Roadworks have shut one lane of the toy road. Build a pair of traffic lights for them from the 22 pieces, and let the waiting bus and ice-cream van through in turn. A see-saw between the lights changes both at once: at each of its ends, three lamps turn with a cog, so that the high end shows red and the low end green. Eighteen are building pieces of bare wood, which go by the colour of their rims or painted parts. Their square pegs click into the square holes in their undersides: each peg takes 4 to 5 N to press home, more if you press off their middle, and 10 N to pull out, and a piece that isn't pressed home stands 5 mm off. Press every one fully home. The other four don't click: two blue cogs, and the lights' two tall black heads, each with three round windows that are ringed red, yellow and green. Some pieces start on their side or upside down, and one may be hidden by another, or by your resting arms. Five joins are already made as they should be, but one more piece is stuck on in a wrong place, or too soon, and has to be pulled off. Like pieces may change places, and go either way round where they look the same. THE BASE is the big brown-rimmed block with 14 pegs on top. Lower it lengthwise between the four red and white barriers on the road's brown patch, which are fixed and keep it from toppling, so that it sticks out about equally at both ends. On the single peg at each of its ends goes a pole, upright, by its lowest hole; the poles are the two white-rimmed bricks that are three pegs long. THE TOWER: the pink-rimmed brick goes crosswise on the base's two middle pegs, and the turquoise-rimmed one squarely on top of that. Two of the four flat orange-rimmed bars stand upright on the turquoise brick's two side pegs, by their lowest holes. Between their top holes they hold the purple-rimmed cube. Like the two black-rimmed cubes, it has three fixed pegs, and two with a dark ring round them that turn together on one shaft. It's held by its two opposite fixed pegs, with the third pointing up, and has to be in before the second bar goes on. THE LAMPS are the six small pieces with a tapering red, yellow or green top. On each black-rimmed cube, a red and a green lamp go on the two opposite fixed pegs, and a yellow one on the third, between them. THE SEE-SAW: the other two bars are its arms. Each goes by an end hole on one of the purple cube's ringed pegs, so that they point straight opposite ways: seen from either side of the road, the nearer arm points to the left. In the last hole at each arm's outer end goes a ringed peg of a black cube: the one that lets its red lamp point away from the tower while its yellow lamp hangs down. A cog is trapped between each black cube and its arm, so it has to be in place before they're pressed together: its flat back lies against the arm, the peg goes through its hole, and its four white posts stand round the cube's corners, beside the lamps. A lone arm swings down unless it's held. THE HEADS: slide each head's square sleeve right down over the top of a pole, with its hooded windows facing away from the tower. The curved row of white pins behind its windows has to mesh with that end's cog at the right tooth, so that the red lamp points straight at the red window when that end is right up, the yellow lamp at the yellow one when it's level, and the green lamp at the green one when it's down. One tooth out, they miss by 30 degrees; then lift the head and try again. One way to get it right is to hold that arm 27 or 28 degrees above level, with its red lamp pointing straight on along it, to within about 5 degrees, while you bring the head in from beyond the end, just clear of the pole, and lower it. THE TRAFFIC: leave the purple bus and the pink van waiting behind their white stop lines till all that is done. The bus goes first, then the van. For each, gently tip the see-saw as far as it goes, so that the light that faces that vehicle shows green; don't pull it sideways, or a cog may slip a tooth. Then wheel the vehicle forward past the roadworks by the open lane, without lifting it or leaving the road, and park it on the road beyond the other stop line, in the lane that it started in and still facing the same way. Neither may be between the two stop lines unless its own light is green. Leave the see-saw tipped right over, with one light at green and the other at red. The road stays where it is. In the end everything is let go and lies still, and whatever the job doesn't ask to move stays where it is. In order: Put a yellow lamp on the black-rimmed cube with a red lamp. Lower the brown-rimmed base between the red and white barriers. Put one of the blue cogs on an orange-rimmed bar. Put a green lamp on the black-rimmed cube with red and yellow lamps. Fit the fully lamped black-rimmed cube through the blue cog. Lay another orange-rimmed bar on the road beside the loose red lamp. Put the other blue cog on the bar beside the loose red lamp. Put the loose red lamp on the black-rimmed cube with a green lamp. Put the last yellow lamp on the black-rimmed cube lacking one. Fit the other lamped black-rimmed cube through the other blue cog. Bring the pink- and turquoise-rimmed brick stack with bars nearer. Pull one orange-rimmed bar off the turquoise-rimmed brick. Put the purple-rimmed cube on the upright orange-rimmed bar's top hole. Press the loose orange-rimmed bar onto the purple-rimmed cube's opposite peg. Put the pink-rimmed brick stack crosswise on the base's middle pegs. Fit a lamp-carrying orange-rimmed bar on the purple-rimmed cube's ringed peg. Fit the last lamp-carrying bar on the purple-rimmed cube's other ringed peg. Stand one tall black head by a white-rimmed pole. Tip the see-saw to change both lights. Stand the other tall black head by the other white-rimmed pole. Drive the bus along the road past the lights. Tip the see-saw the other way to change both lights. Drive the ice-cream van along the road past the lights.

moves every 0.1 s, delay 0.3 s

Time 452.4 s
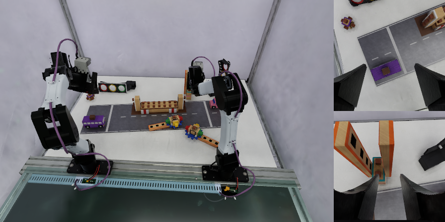C544 R542676492512537592599500487039 L406649448525562574595500468087

R494500510502495501500
R493498509502495501500
R493496510503496500500
R493496511503496500500
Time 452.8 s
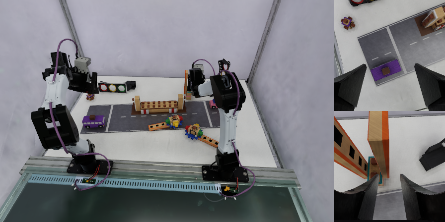C544 R544681494513538592599500486039 L406649448525562574595500468087

R493497511502496500500
R493495511502496500500
R493492511503496500500
R492488511504496500500
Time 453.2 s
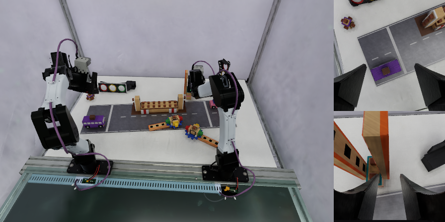C544 R544684495512539591599500487039 L406649448525562574595500468087

R492486511504496501500
R492484510504496501500
R493484510504496500500
R492484510504496500500
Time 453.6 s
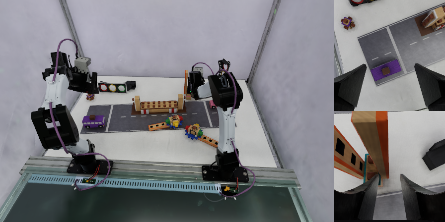C544 R544687495512540591599500487039 L406649448525562574595500468087

R492484510504496500500
R492485510504496500500
R493485509503496500500
R493485509503496500500
R493485509503496500500
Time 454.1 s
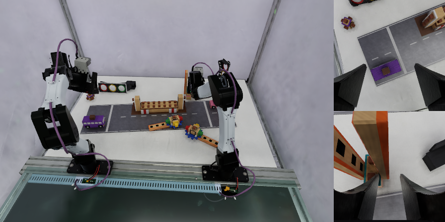C544 R544687495512539591599500487039 L406649448525562574595500468087

R493485509503496500500
R493485509503496500500
R493485509503496500500
R493487508503496500500
R495493504501497500500
R497499501
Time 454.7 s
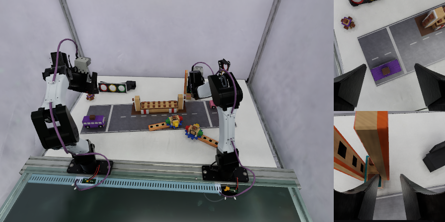C544 R544686496512538592599500487039 L406649448525562574595500468087

hold
hold
hold
hold
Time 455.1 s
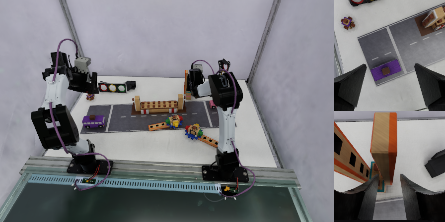C544 R542683498509536593599501490039 L406649448525562574595500468087

R500501499500500499462
R500502499499500499462
R500502499499500500475
R500502499499500500486
R500502499499500500486
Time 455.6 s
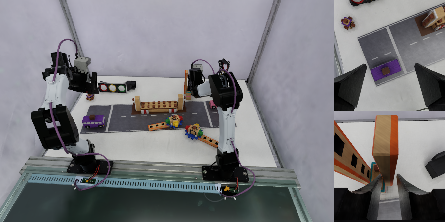C544 R542683498509536593600501490021 L406649448525562574595500468087

R500502499499500500486
R500502499
R500502499
R500502499
R500502499
R500502499
R500502499
hold
R500502499
hold
hold
hold
hold
hold
R500502499
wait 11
R500497499
R500492499
R498480499
R497469498501500501490
R488458496502498506490
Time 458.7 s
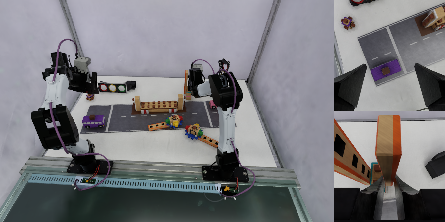C544 R542683498509536593600501490016 L406649448525562574595500468087

R480448495505497511490
R467444496508495519490
R455439499512494525490
R459442503514495522490
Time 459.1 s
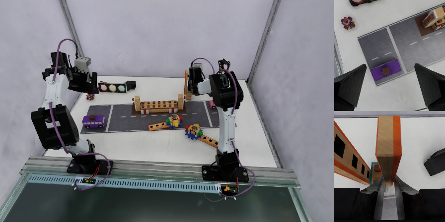C544 R542682497509541591600499490016 L406649448525562574595500468087

R455443503515495524490
R453443503516495526490
R448441501516494530490 L502501494500502499500
R457441502516495525490 L502501494
